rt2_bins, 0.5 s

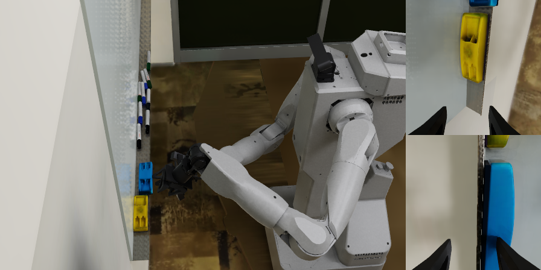R 716 124 1, 98 -1 -19, 19 0 98, 46. L 683 304 154, 57 0 -82, -82 0 -57, 42. Base. Camera 646 1420 1568, -6 -70 -72, -100 8 0

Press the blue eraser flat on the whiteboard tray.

0 140 125 125 127 128 128 120 128 128 128 128 128 128 137 128 128 128
